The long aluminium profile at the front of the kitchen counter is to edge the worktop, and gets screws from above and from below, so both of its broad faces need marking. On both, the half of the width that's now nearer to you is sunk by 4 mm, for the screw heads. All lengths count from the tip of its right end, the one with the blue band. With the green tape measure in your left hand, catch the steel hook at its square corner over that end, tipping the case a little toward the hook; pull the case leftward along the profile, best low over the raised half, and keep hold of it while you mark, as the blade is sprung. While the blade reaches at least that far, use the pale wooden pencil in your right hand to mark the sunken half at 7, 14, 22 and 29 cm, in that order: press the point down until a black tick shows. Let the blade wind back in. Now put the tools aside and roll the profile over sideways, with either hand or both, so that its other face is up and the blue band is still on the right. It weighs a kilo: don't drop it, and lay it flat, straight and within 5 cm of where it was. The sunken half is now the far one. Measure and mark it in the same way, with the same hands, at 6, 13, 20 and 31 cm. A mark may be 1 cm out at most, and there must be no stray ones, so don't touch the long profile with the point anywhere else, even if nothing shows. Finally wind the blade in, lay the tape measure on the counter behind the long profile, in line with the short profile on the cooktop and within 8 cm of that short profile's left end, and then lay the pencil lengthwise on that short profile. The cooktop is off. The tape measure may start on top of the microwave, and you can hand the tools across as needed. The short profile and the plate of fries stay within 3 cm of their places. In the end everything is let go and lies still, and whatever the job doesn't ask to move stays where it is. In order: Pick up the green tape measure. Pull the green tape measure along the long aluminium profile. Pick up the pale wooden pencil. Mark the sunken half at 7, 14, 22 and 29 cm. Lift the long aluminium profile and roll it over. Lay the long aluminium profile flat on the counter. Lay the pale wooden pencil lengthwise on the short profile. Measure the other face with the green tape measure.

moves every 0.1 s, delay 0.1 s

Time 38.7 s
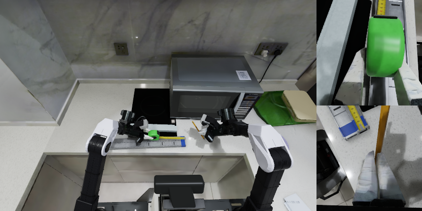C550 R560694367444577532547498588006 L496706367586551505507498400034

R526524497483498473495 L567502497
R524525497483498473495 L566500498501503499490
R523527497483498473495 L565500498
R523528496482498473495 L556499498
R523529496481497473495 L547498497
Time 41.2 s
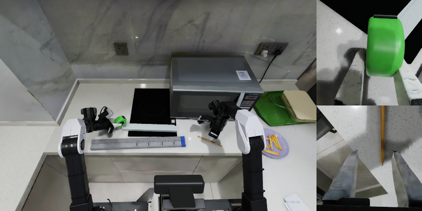C550 R578703365492600497555507583048 L439702387569552551560499420034

R495479501506512516520 L473519507500496498490
R495479500506512516514 L489525504500499499490
R494478500505512516521 L502525502
R494478500505512515515 L507523500
R494479500505512515520 L507514499
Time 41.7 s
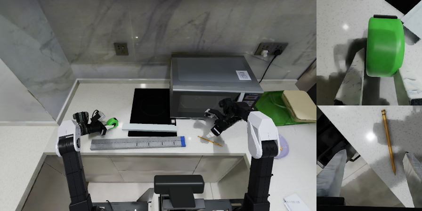C550 R574694366464593509568520571079 L427712390565551556565500424034

R494479499505512516513 L507511498
R495479500506512516507 L506508497498501499517
R495479500506512516500 L505507496498500499517
R494479499505512516500 L503502494498500499518
R494479499505512515500 L500494493499501499505
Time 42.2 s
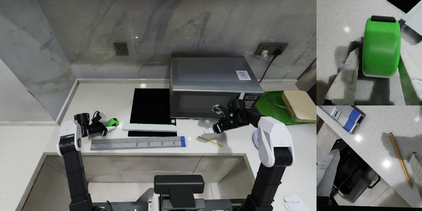C550 R570685368443578525574536558093 L428714390565550557565501424049

R495481498505510513500 L494481489499501499511
R496484498505508511500 L487470486499501499510
R497489498503505507500 L484462484500501499510
R498493498502503504500 L485461484501502500505
R499497499 L510474478499511504510
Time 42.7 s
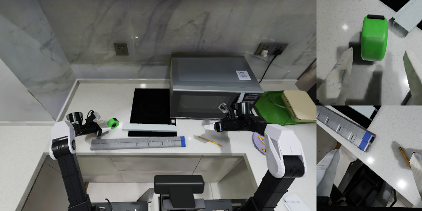C550 R567678368434564539574546549093 L422705384566552555564500423064

R499499498 L533486472497519507508
L556496468494525509513
L564501466494528511509
L566502465494530512507
R500502499 L565500464494529512500
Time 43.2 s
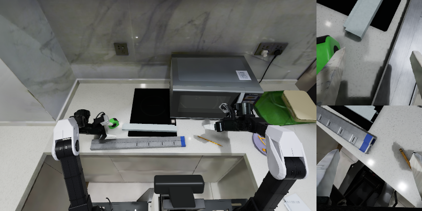C550 R567677368433563540574546549093 L439701369571565527533503406081

L551511473495522508500
L537521481497516505500
L517518490498508502500
L508510493498503500500
L504502497
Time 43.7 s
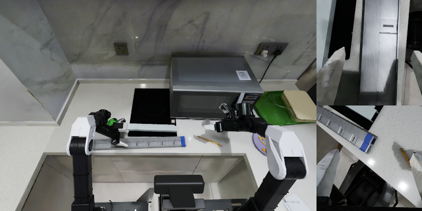C550 R567677368433563540573547549093 L457706360567574503505499400082

L503499498
L503499498
L503500498
L503500499
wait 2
L505505499
L509509499
L516517498
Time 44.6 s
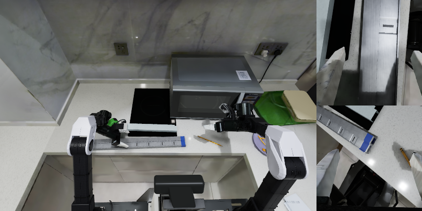C550 R567677368433563540573547549093 L458707360567574503506499400082

L521523498
L520522497
L517520497
L513516499
L511514499
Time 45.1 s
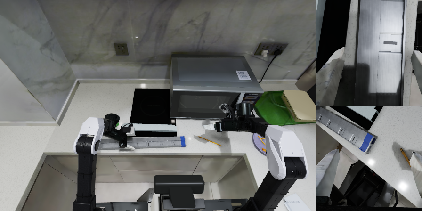C550 R567677368433563540573547549093 L466715360567574504506500400082

L508510499
L505508499
L502504500499500500460
L501503500499500500460
L500501500500500500460
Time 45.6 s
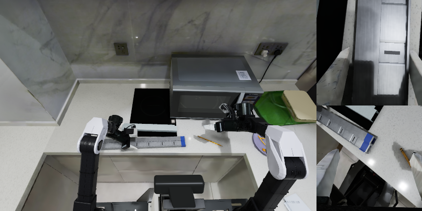C550 R567677368433563540573547549093 L469719360567574503505500400065

L500501500500500500460
L501501500500500500460
L500501499499500500460
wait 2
R498499501500500501500 L500498500
R496498502500500502500 L500495500
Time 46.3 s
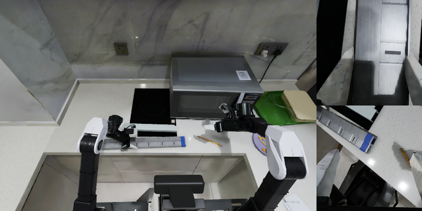C550 R567677368433563540573547549093 L469719360567574503505500400060

R492497506500500504500 L500487500
R488495508501501506500 L500480500
R481494511501500508500 L501472500503500501490
R476493512501499509500 L503463503508501500490
R472493513500499511500 L506457503515504499490
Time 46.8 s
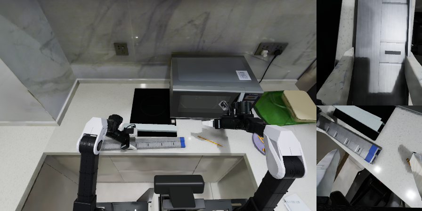C550 R563673371428555542569554548093 L468716358564577501506496400060

R469491513500498512500 L510454502519506498490
R467490510500497513500 L513453501525508498490
R466490508499496513500 L514452500529509498490
R465490505498495513500 L514452499530510498490
R465491503498494513500 L513452499530511498490
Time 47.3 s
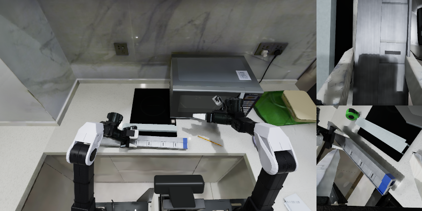C550 R549667376416538540554569548093 L470703357561577517495525403060

R465490500498493512500 L514452500531511497490
R465490498497492512500 L514451500531511496490
R465490495496491511500 L514450500532512495490
R465491493496490511500 L514450500532512495490
R465491489495490511500 L514449500532512494490
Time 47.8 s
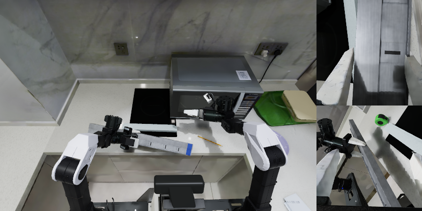C550 R534660375406520528532582548093 L474690354565568535479560423060

R466491488496489510500 L514448500532513494490
R467492484495488509500 L514447500532513493490
R468493482494487508500 L514447500532513493490
R469494479495487508500 L513446499532513492490
R470494478495486507500 L512446498533513492490
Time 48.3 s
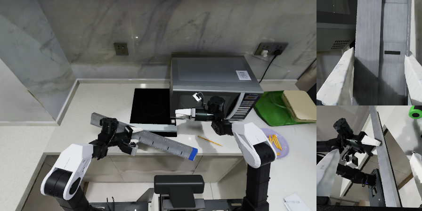C550 R520653368401505509508590543093 L479677352575548545471585456060

R472496476495486506500 L512446498533514491490
R473498475494486504500 L512447497533514491490
R476499474495486503500 L510448497531513491490
R479500475495487503500 L508451497530512491490
R483501479497489502500 L506456498527510492490
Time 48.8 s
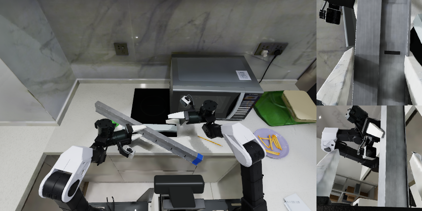C550 R509650356401496486491594534093 L485663350589522541477597498060

R486503482498491501500 L505460498524508493490
R490504488498494500500 L503467499518505495490
R493503492499496500500 L502472499515504496490
R495502496 L500475499512502497490
R497501497 L499476500511501497490
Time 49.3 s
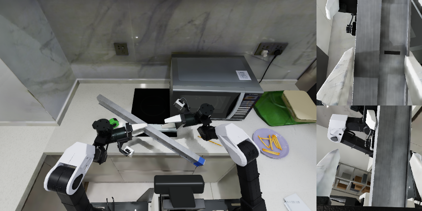C550 R506650350403494476487594530093 L487656349594509534484597518060

R497501498 L499477500510500498490
R497501498 L499478499510500498490
R497501498 L499478499510500498490
R498501498 L500477499510500498490
R498501499 L499481500508500498490
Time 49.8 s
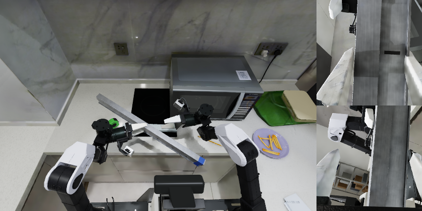C550 R505650350403494475486594530093 L487654349594507534485597521060

L500488500505500499490
L500495500
hold
hold
hold
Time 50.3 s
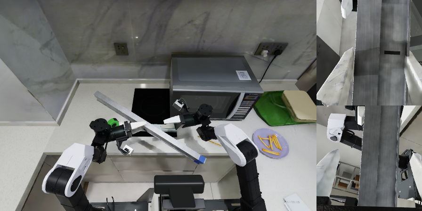C550 R505650350403494475486595530093 L487650349594504534486595526060

hold
R495500499
R489501497
R479502494
R473502492
R473501492
R476500493
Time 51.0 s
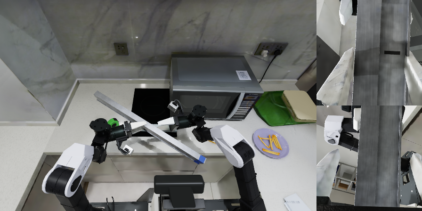C550 R497651347403494475487595529093 L487650349594504534486595526060

R481500495
R483499496
R488499498
R492499499
R497500500500500500460
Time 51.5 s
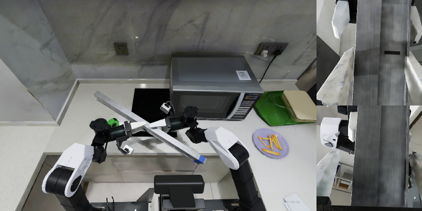C550 R489651345404494474486595528093 L487650349594504534486595526060

R499500500500500500460
R500500501500500500460
R500499500500500500460
R500499501501501501460
R500498501501501501460
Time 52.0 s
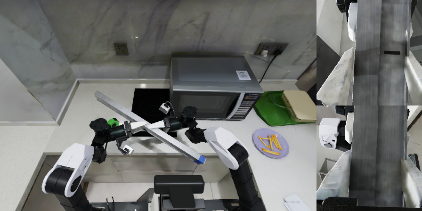C550 R489651345404494474487595528060 L487650349594504534486595527060

R500498500501500500460
hold
hold
hold
hold
